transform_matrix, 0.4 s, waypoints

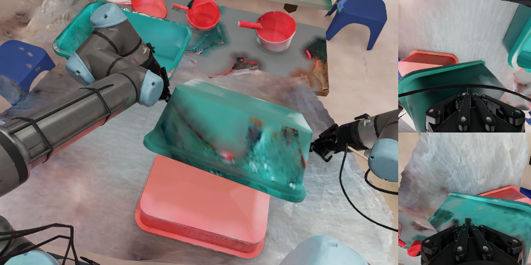R 510 -274 236, 16 47 -87, -95 31 0, 0. L 555 166 239, 6 -49 -87, 99 12 0, 0. Camera -6 1 956, 55 6 -84, 24 -97 9
right matrix: -0.274 -0.949 0.155 0.510 -0.827 0.315 0.466 -0.274 -0.491 -0.001 -0.871 0.236; gripper: 0.000
left matrix: -0.102 0.993 0.059 0.555 0.864 0.118 -0.489 0.166 -0.493 0.000 -0.870 0.239; gripper: 0.000

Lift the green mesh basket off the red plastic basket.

right matrix: -0.272 -0.950 0.154 0.522 -0.823 0.312 0.474 -0.272 -0.498 0.002 -0.867 0.243
left matrix: -0.098 0.994 0.056 0.566 0.860 0.113 -0.497 0.162 -0.500 -0.001 -0.866 0.247
